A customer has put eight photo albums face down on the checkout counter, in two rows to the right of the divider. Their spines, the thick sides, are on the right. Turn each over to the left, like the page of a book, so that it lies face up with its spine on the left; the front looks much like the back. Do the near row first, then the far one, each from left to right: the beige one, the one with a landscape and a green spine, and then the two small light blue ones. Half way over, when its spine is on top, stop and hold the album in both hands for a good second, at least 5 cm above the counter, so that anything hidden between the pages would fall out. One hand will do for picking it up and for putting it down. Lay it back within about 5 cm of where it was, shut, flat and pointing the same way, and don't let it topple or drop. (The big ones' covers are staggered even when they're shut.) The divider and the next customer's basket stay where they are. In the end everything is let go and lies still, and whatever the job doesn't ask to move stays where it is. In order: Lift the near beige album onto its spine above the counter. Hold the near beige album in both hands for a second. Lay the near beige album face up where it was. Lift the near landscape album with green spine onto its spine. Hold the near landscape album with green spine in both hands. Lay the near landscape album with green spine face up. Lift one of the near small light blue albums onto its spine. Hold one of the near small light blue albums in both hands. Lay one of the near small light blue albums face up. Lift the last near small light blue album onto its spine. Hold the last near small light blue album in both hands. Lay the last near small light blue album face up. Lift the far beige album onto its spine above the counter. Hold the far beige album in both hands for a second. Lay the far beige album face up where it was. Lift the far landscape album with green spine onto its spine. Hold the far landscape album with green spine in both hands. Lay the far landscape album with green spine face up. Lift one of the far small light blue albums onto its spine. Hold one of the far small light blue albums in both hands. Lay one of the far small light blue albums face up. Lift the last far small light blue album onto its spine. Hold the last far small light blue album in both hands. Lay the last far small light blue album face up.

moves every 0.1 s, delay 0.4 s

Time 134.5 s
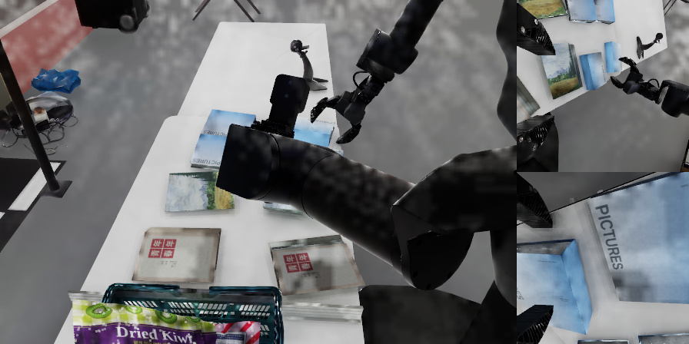C539 R551687531449584519422446530096e619556532 L520622410536560572589499455081e552559301

R495450467491490501469 L464552478492484532494
R494447465490490499483 L463554477487483529500
R491443464490490500500 L463552479482483528500
R491442465491490500500 L464554479478483526500e483528538
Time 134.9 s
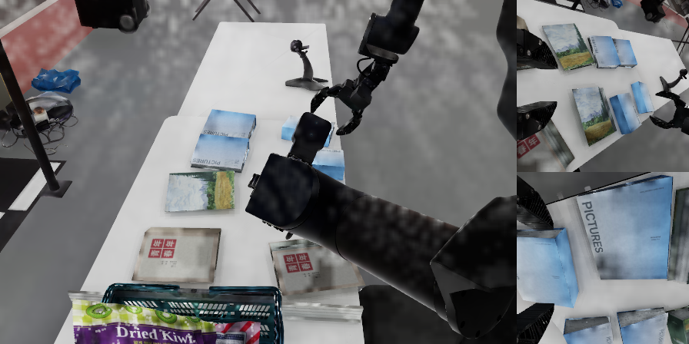C539 R547670521443582506422443527079e607536532 L501640403484565574586547478041e558563295

R492443465491490500500 L472551484479486519500e482529546
R490442464490490501500 L476551484480488513500
R490442464490490501500 L485531488489493506500
R489441465490490501500 L496511495497498501500
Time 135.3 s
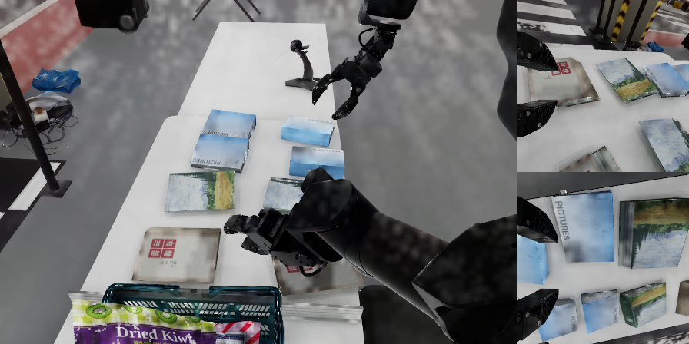C539 R545650508443582489419447524062e597515527 L485658394443564552567573484039e559571299

R488445461490489499500 L495500495
R487449457490488497500 L497499497
R485460452489486495500 L497499498
R484471452490484493500 L498499498
